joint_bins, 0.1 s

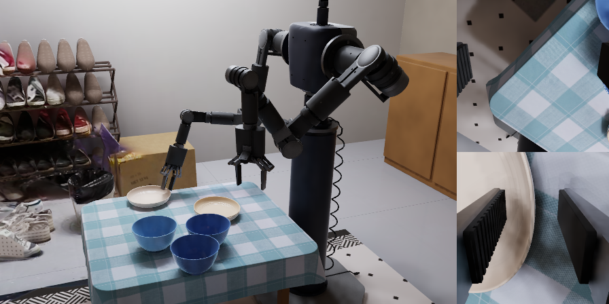R joints -82 87 100 -88 13 77 60, 560 -322 36, 36 13 -92, -87 -31 -38, 34. L joints -130 -106 88 -104 23 145 -32, 458 412 331, -4 -1 -100, 67 -74 -2, 74. Camera 997 1671 944, -33 -88 -34, -94 35 0

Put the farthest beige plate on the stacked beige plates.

128 128 128 128 128 128 128 0 128 128 128 128 128 128 128 253
